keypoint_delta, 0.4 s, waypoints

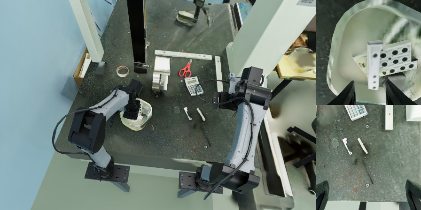R 302 627 397, 2 89 46, 100 2 -9, 98. L -106 849 453, 7 99 10, 19 -11 97, 39. Camera 932, 2 85 52, 100 -2 0

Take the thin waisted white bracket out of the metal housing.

R500500500 L500496505503499499507500508
